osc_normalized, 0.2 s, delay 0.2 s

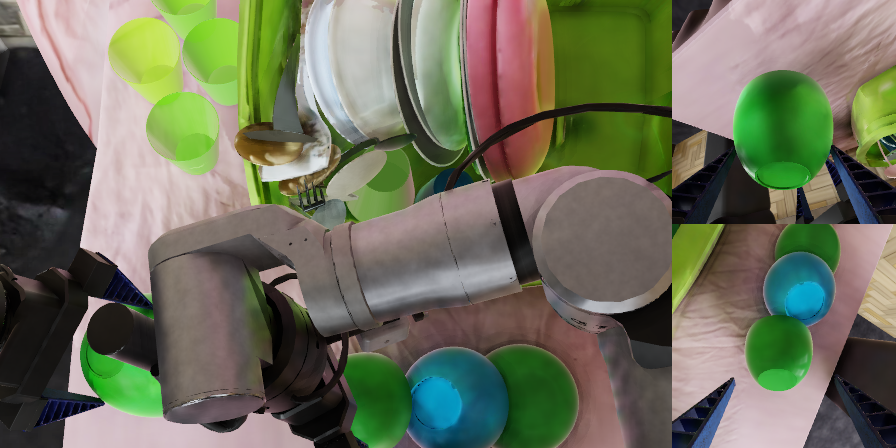R 201 2 126, -11 -37 -92, -89 -38 26, 102. L 244 212 131, -7 -52 -85, 85 -48 22, 102. Camera 179 6 974, 22 0 -98, -1 -100 0

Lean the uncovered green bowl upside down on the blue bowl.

[0.020, -0.250, 0.026, 0.179, -0.002, 0.001, -1.00, -0.079, -0.217, -0.037, -0.176, -0.034, -0.084, -0.20]
